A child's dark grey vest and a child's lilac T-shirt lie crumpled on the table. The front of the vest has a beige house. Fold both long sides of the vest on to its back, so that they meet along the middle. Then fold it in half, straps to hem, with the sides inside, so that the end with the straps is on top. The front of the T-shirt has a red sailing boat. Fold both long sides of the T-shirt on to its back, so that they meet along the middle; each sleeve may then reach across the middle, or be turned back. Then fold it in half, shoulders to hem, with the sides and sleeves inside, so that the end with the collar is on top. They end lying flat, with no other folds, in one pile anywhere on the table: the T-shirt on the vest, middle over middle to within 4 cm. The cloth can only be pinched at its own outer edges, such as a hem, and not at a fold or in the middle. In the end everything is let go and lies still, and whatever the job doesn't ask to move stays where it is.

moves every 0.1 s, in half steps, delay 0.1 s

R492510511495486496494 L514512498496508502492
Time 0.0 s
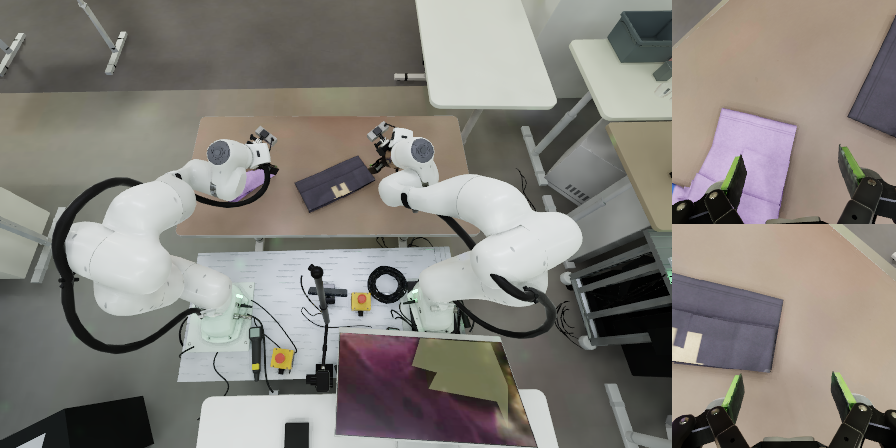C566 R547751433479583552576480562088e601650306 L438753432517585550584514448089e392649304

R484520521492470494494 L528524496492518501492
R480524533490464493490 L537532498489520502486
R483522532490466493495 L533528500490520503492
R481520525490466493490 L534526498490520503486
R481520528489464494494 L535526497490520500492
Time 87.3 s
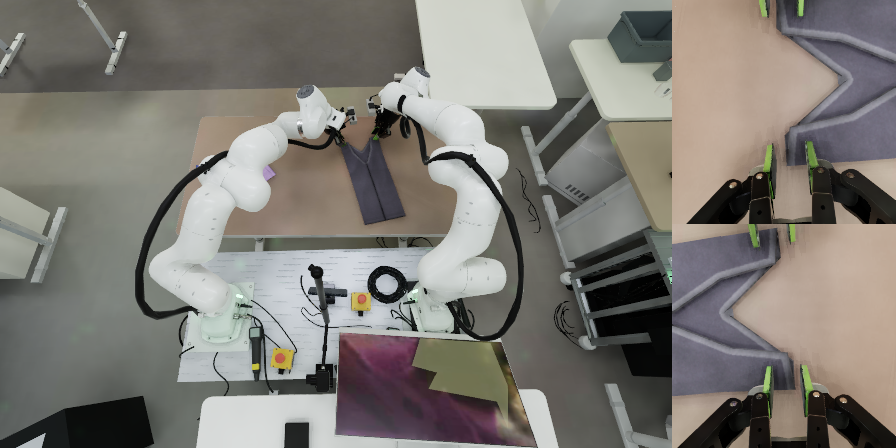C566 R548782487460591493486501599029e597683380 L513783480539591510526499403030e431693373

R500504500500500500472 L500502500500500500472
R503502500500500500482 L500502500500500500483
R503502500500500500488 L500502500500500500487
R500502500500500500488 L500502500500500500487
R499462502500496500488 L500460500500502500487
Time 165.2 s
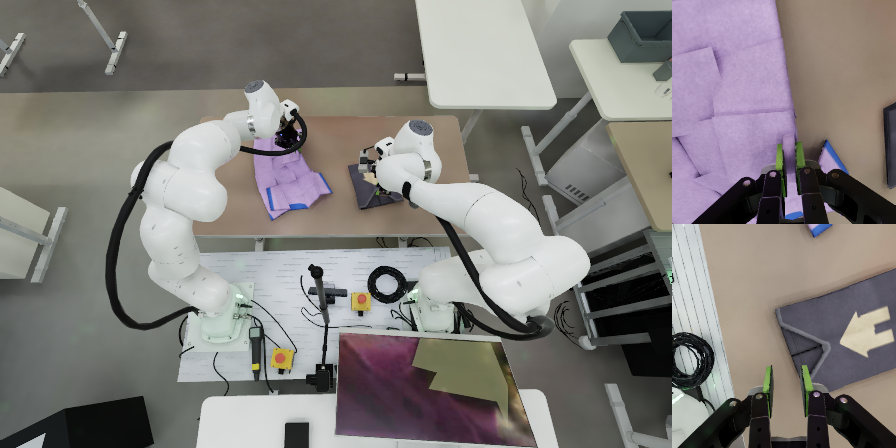C566 R544751399479598502509500600031e602653292 L466766454530595500595470501012e412660348

L490516500
L493514500
L494516498500500497490
L493520500
L490518500501500496490
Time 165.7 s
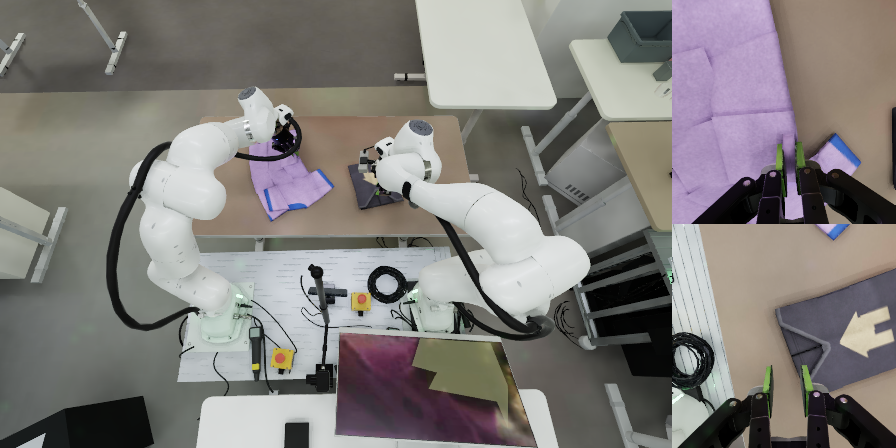C566 R544751399479598502509500600031e602653292 L463771454534594500594466501012e411661349

L496512499
L494512498501500496490
L494514498
L496512499
L500506500
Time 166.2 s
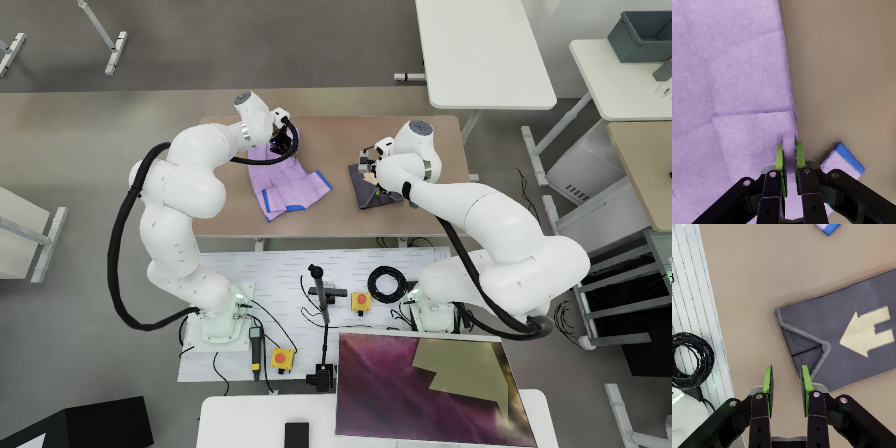C566 R544751399479598502509500600031e602653292 L461774454537593500593463501012e410661350

hold
hold
hold
hold
L515508507499494512490
L530514513499486522490
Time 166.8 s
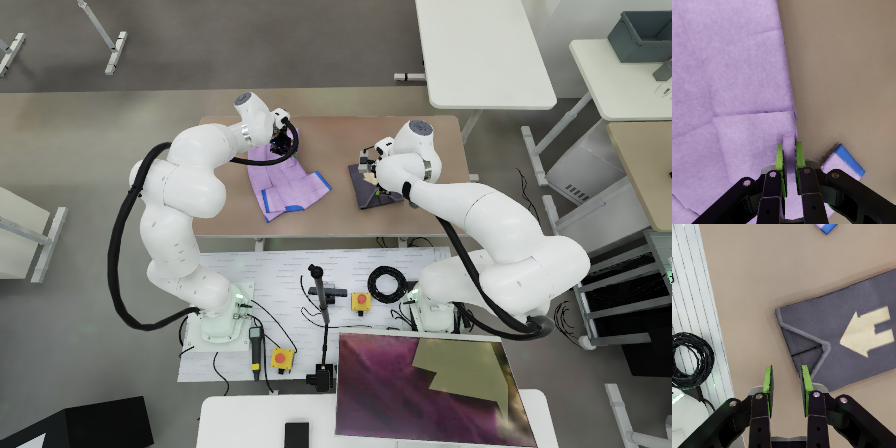C566 R544751399479598502509500600031e602653292 L461775454536593501593464501012e411662351

L541520516498482529490
L533518515497482528490
L510508513498490519490
L512506511498492516490
L510510507496490515490
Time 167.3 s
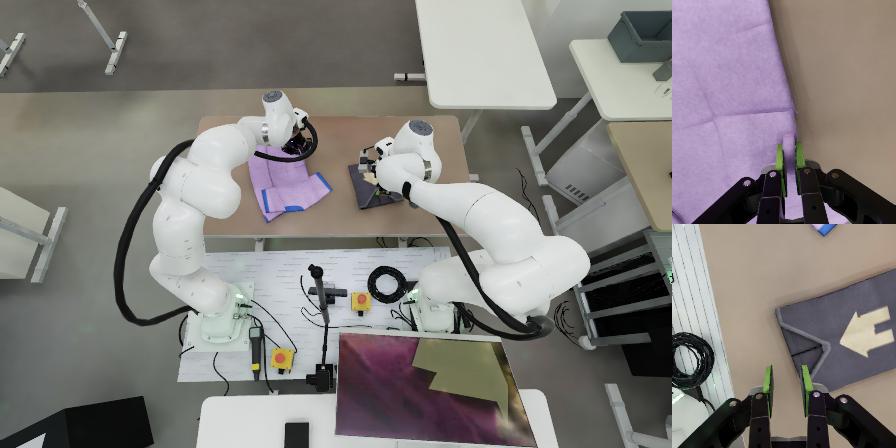C566 R544751399479598502509500600031e602653292 L469779457517598502598483514012e419666354

L516514509498490516490
L510506507498494509490
L502504504498496509490
L502506504498496509490
L512510507499494512490
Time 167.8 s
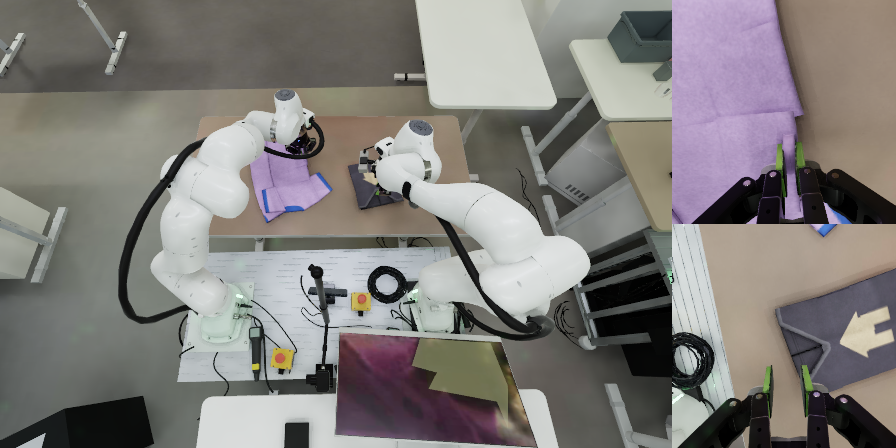C566 R544751399479598502509500600031e602653292 L471781459508600501598492520012e423669356

L511510506499494512490
L507508508499494512490
L504502505500496507490
hold
hold
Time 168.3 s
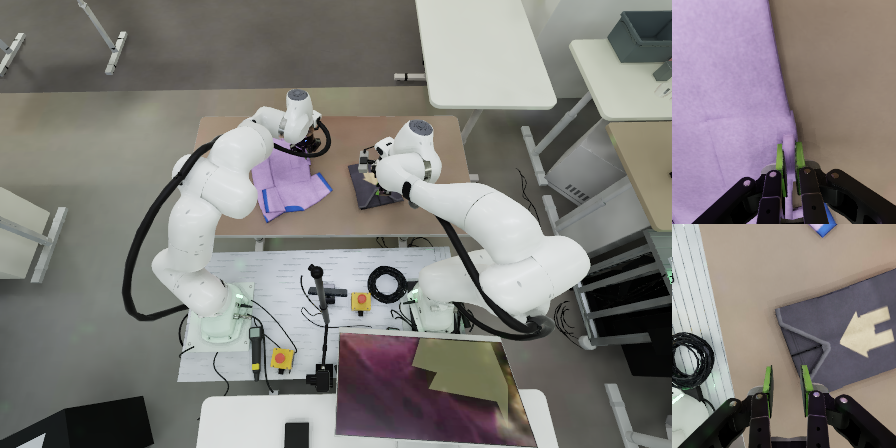C566 R544751399479598502509500600031e602653292 L474783460500600500597500524012e427673358

hold
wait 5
L507500500
L513500502
L518500503
L515502507
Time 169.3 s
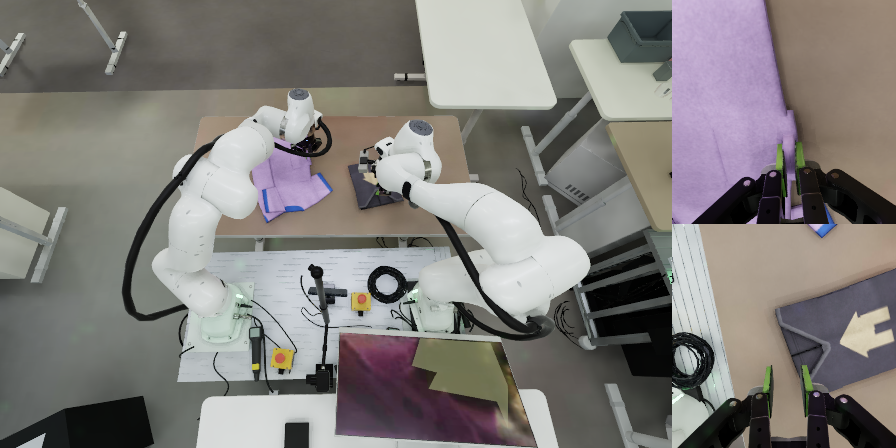C566 R544751399479598502509500600031e602653292 L475782460500600500597500524012e427673358

L515502507
L516502505
L513502502
L506502502
hold
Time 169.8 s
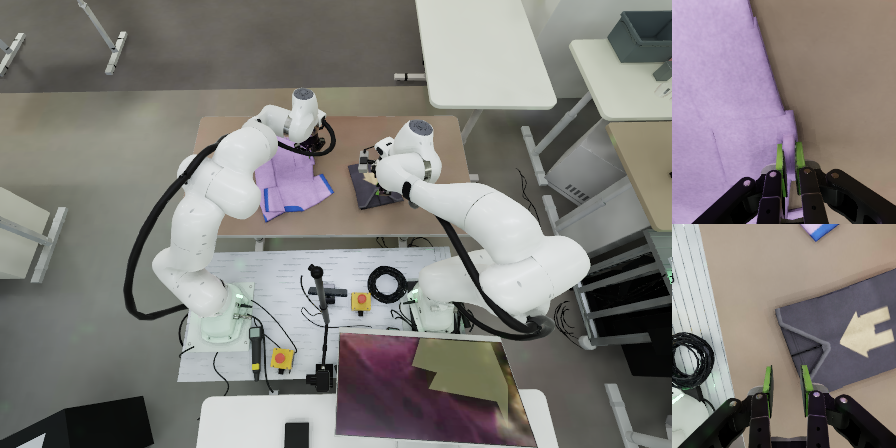C566 R544751399479598502509500600031e602653292 L478783461500600500597500524012e429675359

hold
hold
hold
L502498501498500499519
L502496501500500500519
L494472498500500500519
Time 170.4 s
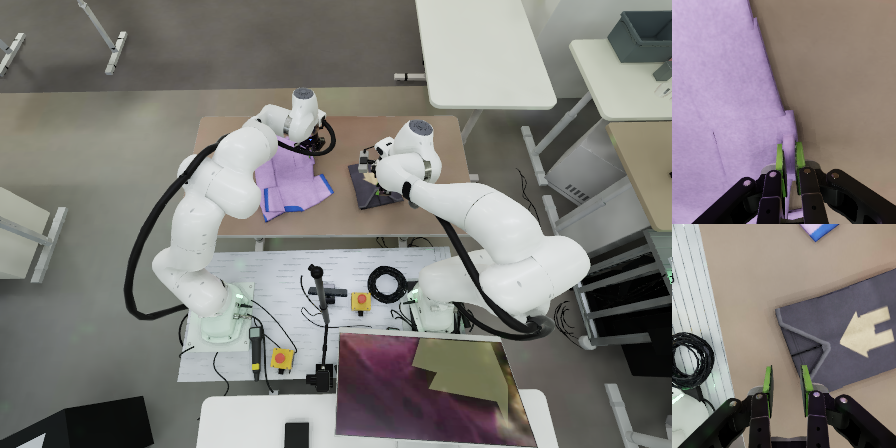C566 R544751399479598502509500600031e602653292 L478782461500600500597500524013e429675359

L486452495500500500517
L485460493500500500507
L491488496
L500512497
L502506501
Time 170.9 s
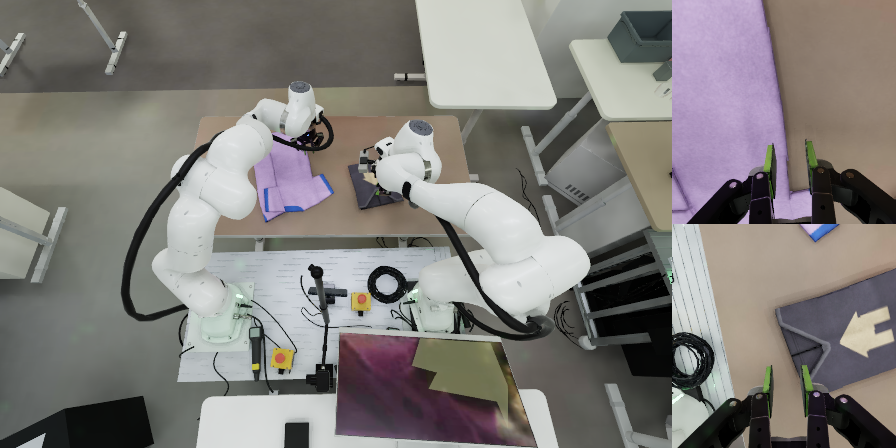C566 R544751399479598502509500600031e602653292 L476776461500600500597500524031e427672358

hold
hold
hold
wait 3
L488506493
L476512489500504500500
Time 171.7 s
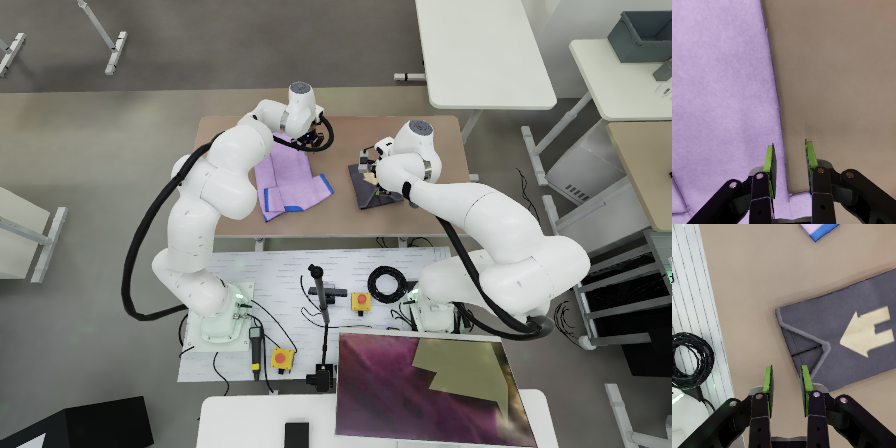C566 R544751399479598502509500600031e602653292 L476776461500600500597500524031e427672358

L476514489
L491516496
L502518501
L503518502
L500518503
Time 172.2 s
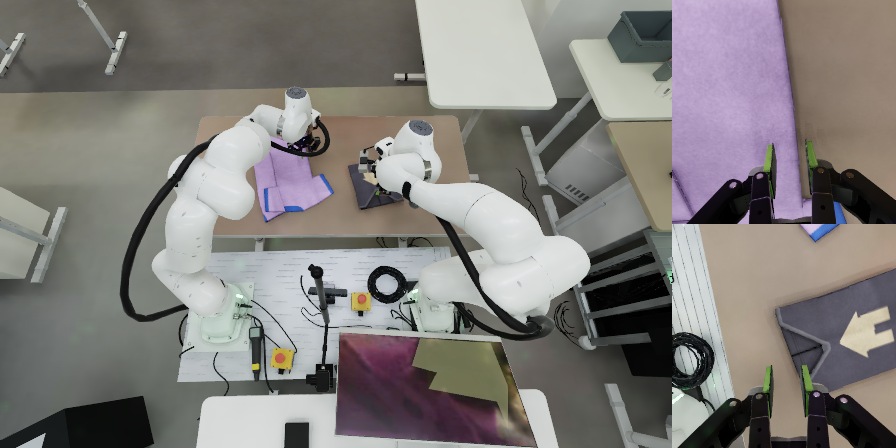C566 R544751399479598502509500600031e602653292 L473780459500600500597500523031e426671357

L502514501
L502516501
L503514502
L500510503500500500469
L500504503500500500469
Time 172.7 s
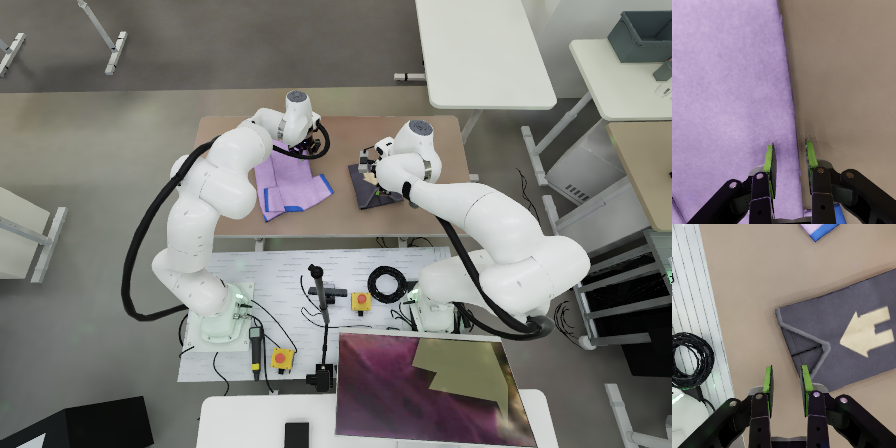C566 R544751399479598502509500600031e602653292 L473784459500600500597500523028e426672358

L500502503500500500472
L502502501500500500484
L503502502500500500489
L500500503500500500489
L500500503500500500489
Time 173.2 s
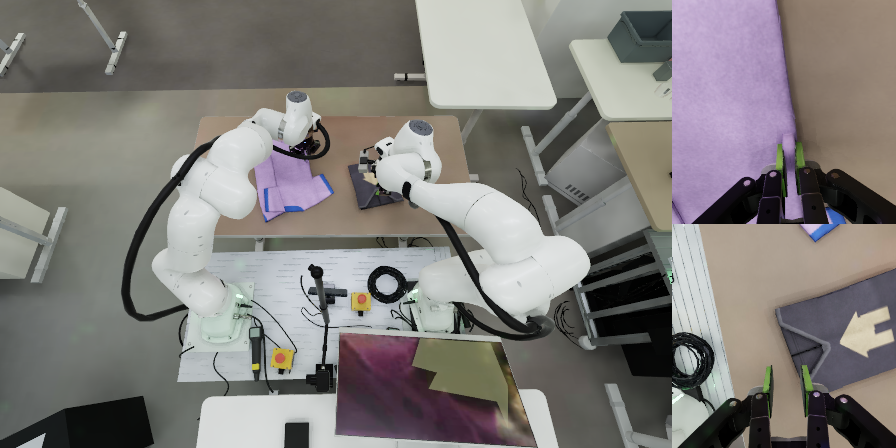C566 R544751399479598502509500600031e602653292 L473784459500600500597500523012e426672358

hold
hold
L492458497
L484416495
L463390489502500494490
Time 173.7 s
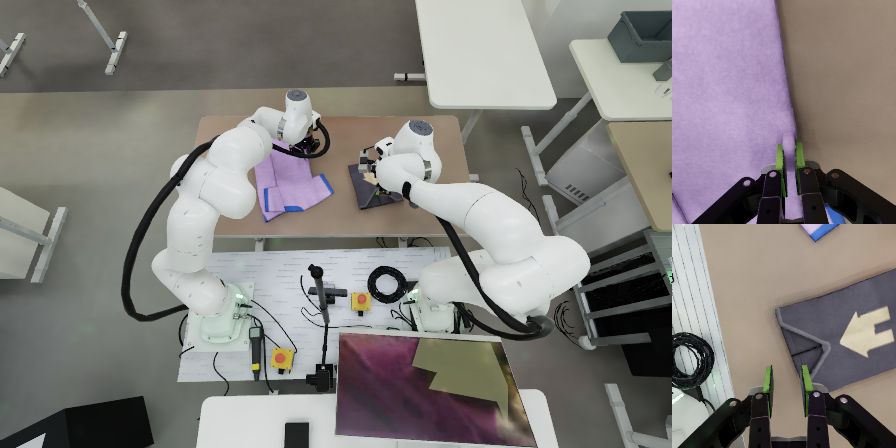C566 R544751399479598502509500600031e602653292 L472779459500600500597500523012e425671357

L450402487501500488490
L438440483502500484490
L439456481503500482490
L440476480505500484490
L440488480505502484490
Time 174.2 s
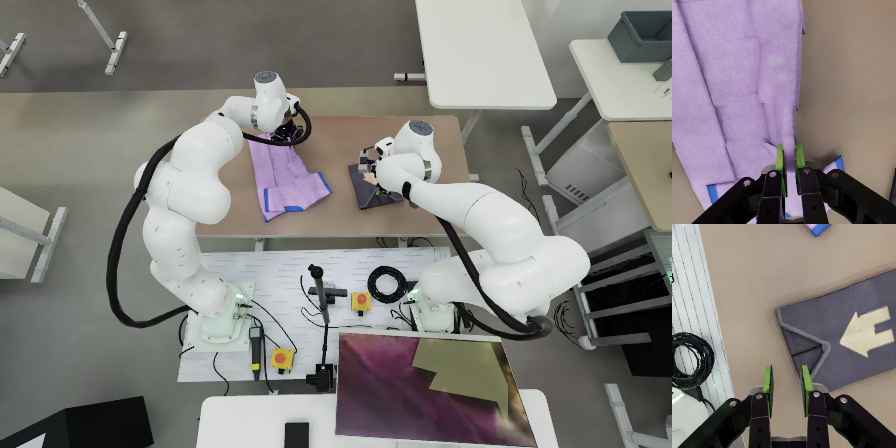C566 R544751399479598502509500600031e602653292 L458759456511599502597489523012e413660346

L442504484505502484490
L443512482505500484490
L448524483505500484490
L449530484505500484490
L472520491503500490490
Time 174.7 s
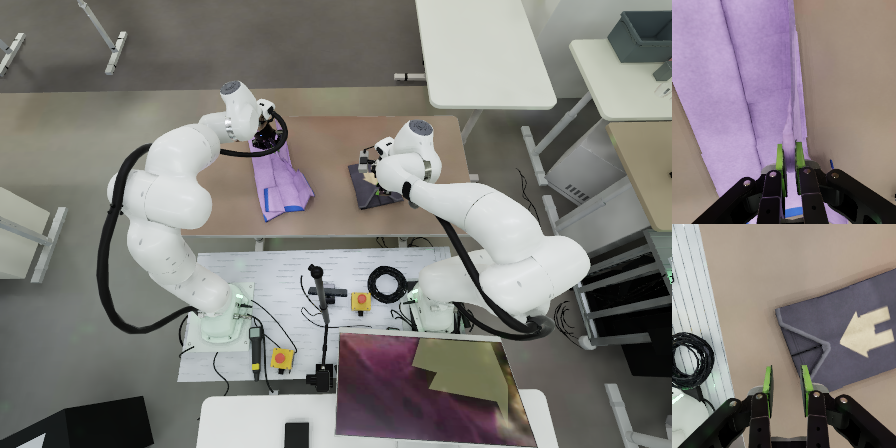C566 R544751399479598502509500600031e602653292 L443762452525597506594475521012e405655339

L480522493503500492490
L486522495502500491490
L473532492503498490490
L482518497502500494490
L496512499502500497490
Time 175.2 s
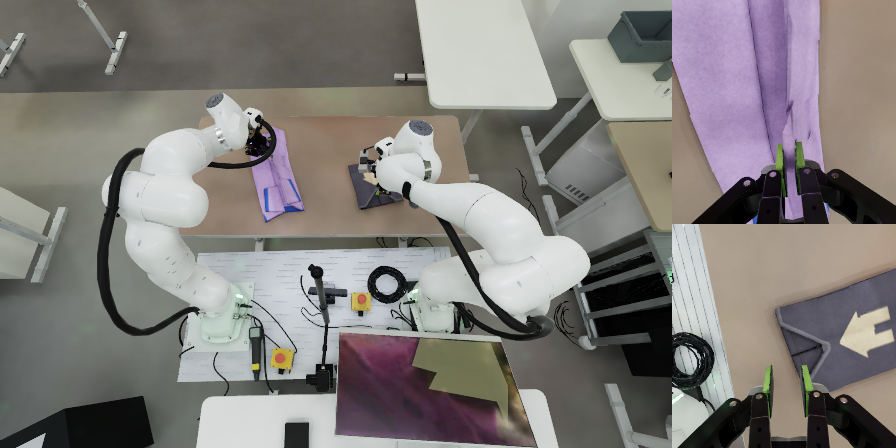C566 R544751399479598502509500600031e602653292 L437769450532595507592467521012e403655339

L497514498501500496490
L490520497
L489522494502500497490
L492526494
L490528493501500498490
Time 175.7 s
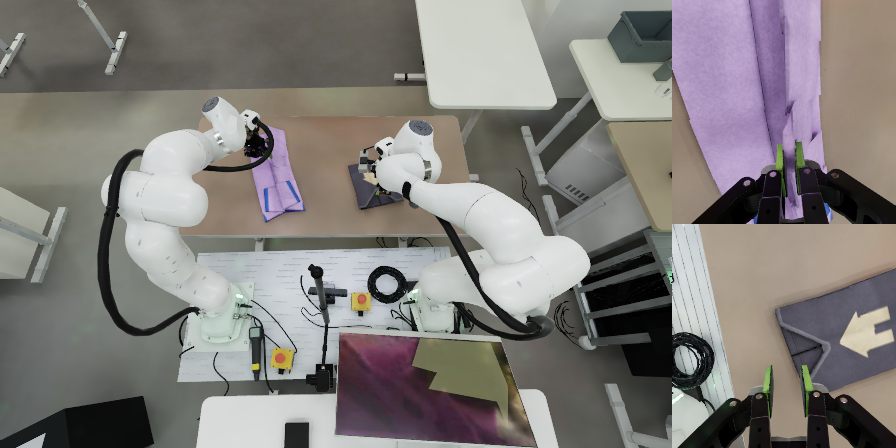C566 R544751399479598502509500600031e602653292 L436770451536593509591463521012e403655340

L488528493
L489526494
L494520495
L496516495
L495514496
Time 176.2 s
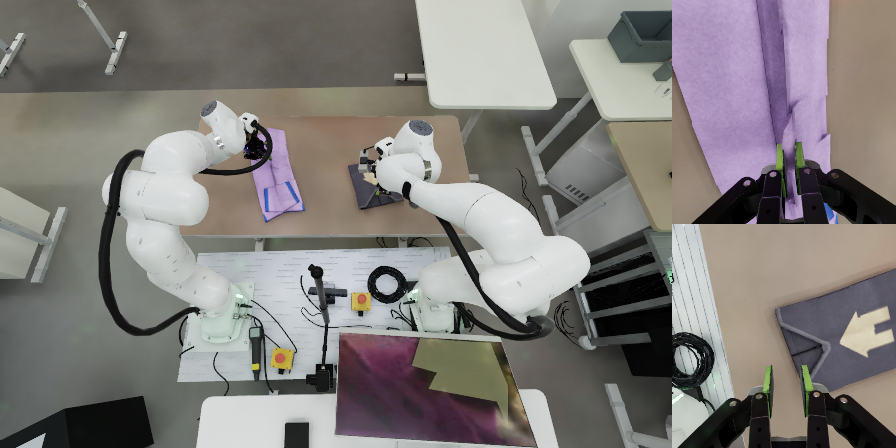C566 R544751399479598502509500600031e602653292 L435773450536593509590462520012e403655340

L494514495
L495514496
L496512495
L496512495
L495512496
L495512496
L495512496
L495512496
L495512496
L495512496
L495510496500500500520
L494508495500500500520
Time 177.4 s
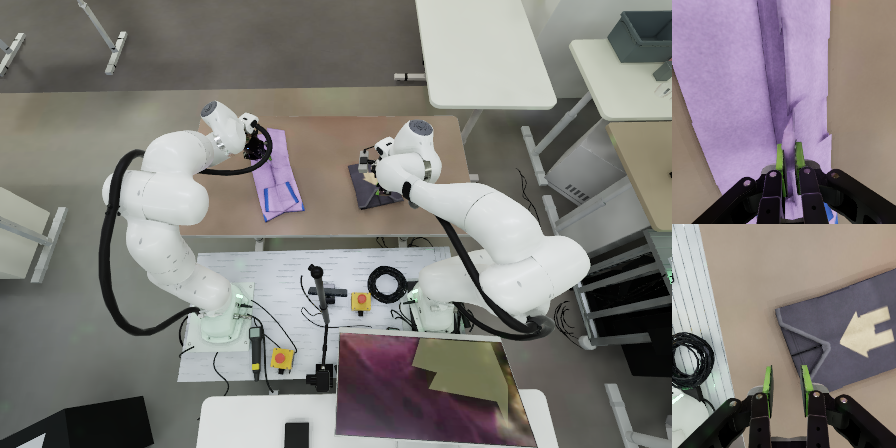C566 R544751399479598502509500600031e602653293 L435773450537593509590462520012e402655339

R474506498500498503500 L488482483500506500519
R447514497501494506500 L487442478503512500509
R428522498500494507500 L491448456504522501500
R433522502500494507500 L495484441506530502500
R436518502498494509500 L504510438508532503500
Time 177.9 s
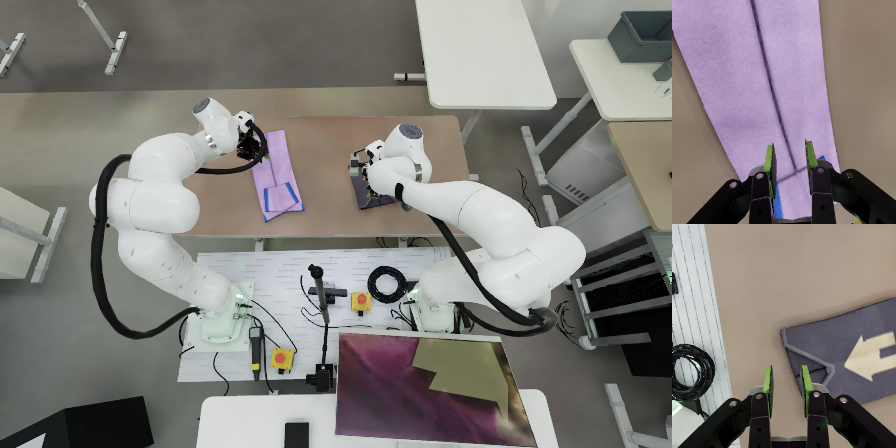C566 R534754398476597501505500600031e601652297 L432767443537593506593463508031e399652333

R434516498498494509500 L502500444509532502500
R434520500500494507500 L499492442509532502500
R434520500501494508500 L499496439508532503500
R433520499501494508500 L503498440508532503500
R436518499498494509500 L504496442509532502500
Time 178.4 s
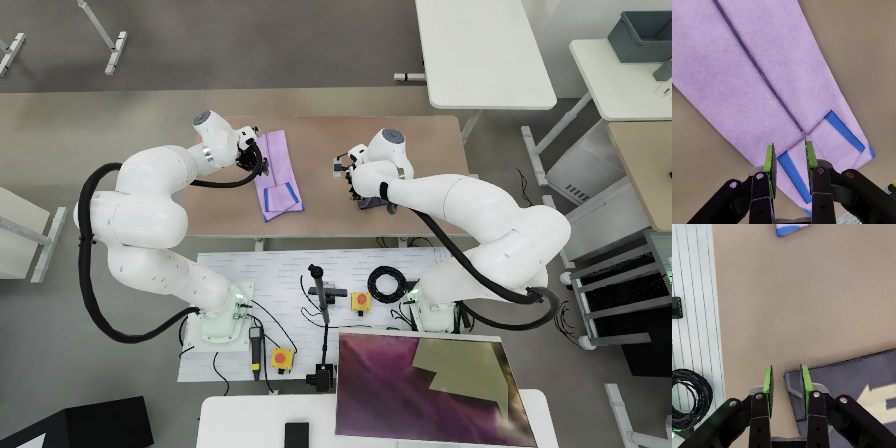C566 R518759398470595499499501600031e597650306 L433769428535594502591466477031e395650323

R434518500498494509500 L500498440507532500500
R434518500500494507500 L500498440508532503500
R434520500500494507500 L502496438508532503500
R433518499500494507500 L502496441509532502500
R434518500498494509500 L499498442507532500500
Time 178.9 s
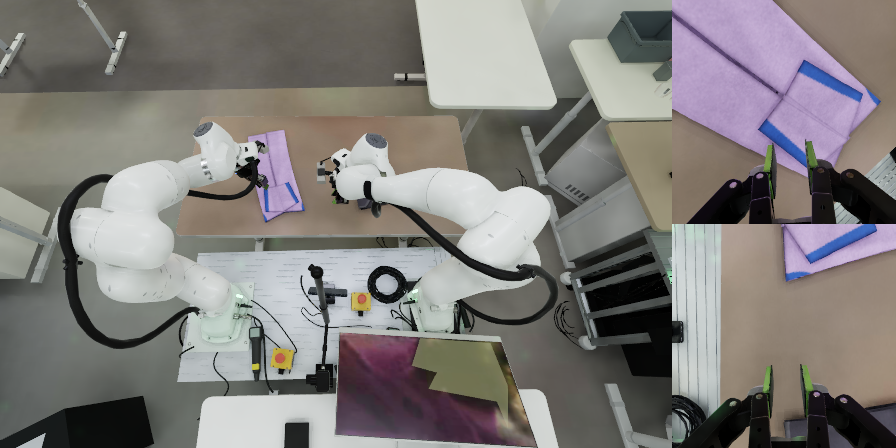C566 R502763397464593497494501600031e591650316 L433769413532595498580471448031e390649312

R434520498500494507500 L500498440506532502500
R433520499500494507500 L502500441508532503500
R434520500500494507500 L502502441509532502500
R460512503500498507500 L499502464504518501500
R468514503501498506500 L501504473503516500500
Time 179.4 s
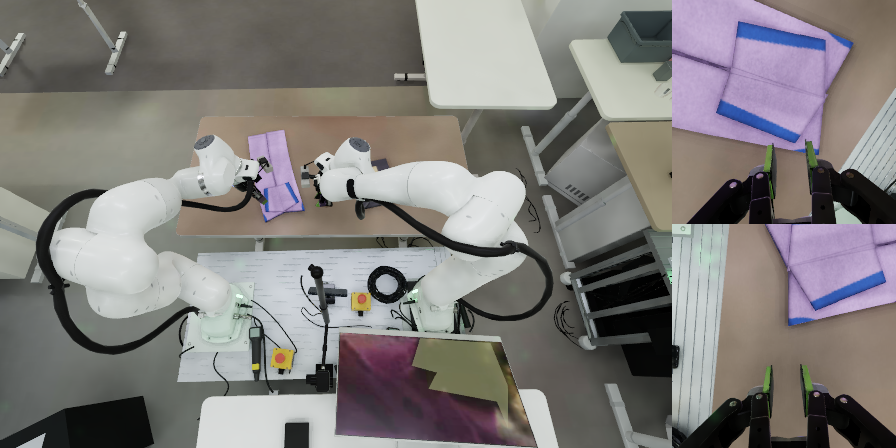C566 R486768396459591494488501599031e584652326 L433770398529595495562477425031e385650301

R467514500501496506500 L501506473504520501500
R457520497499496504500 L502508464504520498500
R473512502 L501502478504510498500
R483508502 L501502486501508498500
R483506499500498503500 L502504487503510500500
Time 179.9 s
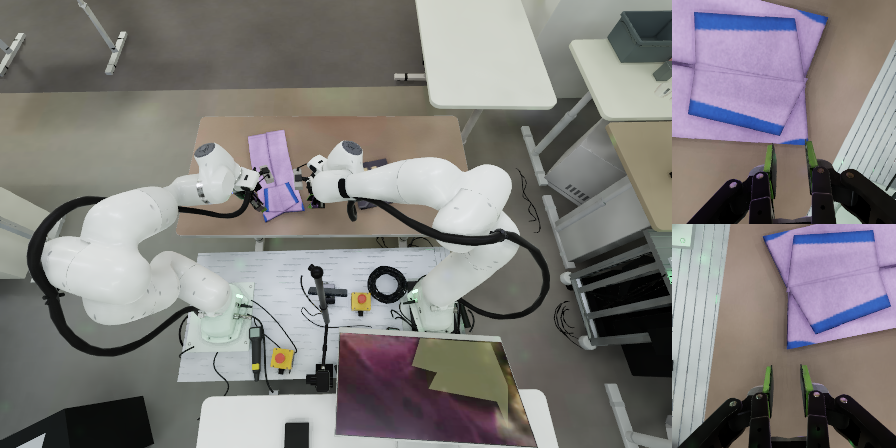C566 R479771396456590493486501599031e580654332 L433772392528596493550479416031e382651297

R480512500 L501506483501510498500
R482512501 L501502486501508498500
R483508502500500503500 L501502486501508498500
R484506501 L502500487503508500500
R484508501500498503500 L501502486503506500500
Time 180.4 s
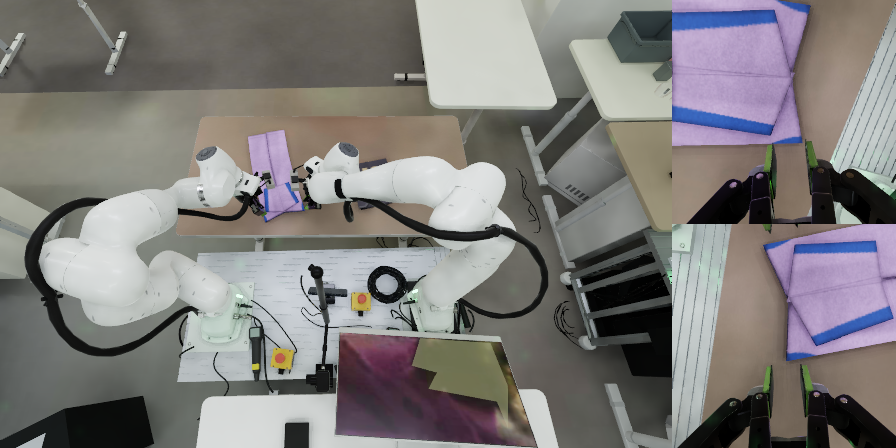C566 R475773396455589493485500599031e578655334 L434773388528596492544480412031e381651296

R487508500 L500500490501506498500
R492506501 L502500494
R496504502
hold
hold
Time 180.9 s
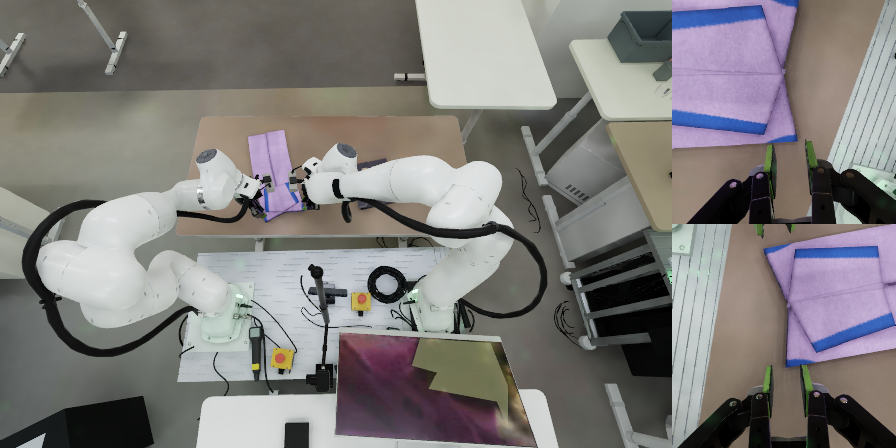C566 R473774396454589493484500599031e577656335 L433774387528596491541480411031e381652295

hold
hold
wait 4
R493514502499502502500 L506514499500492503500
R488524503499504502500 L511526498501488506500
R485528503 L513532500502488507500
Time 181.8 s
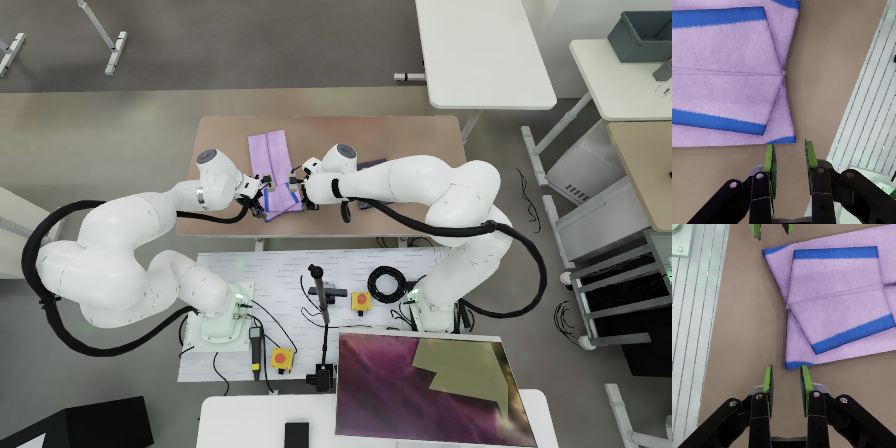C566 R472776396454588493485500599031e576656336 L434775386528596492544480412031e381652295

R489516502500502500500 L510520503501492506500
R493508500 L505514504
R496510499 L504514501
R493514500 L504518501
R493514500 L504516501
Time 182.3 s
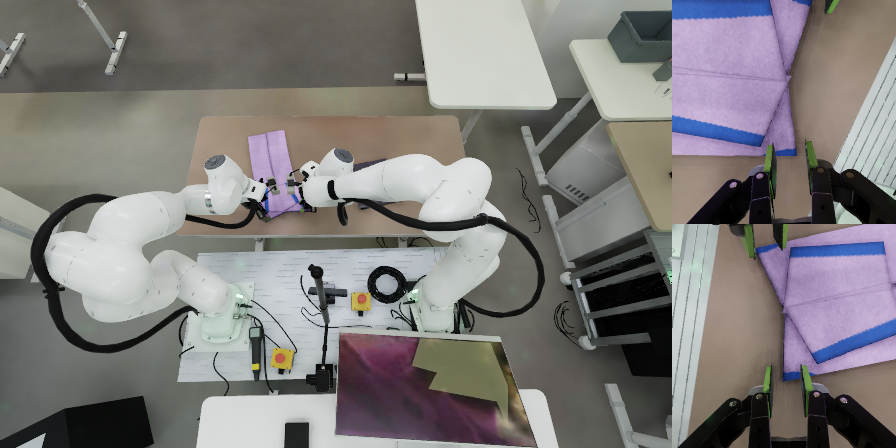C566 R470780396453588493486501599031e574658339 L436780386525597493548482414031e383651299

R493512500 L503516502
R494510501 L503514502
R496506502502500501469 L502510501500500500469
R498502499500500500469 L500506500500500500469
R501502498500500500471 L498506499500500500473
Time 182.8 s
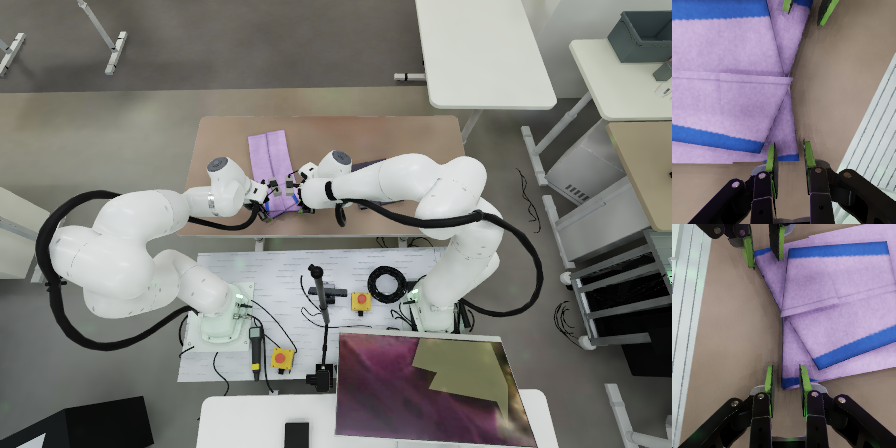C566 R468782396453588493486500599023e572659341 L437782386525597494549482415023e384650301

R502504497498500499481 L500506500500500500484
R504504498500500497488 L500504500500500500489
R504504498500500497488 L499504502500502500489
R504504498500500500488 L500504500500502500489
R504504498
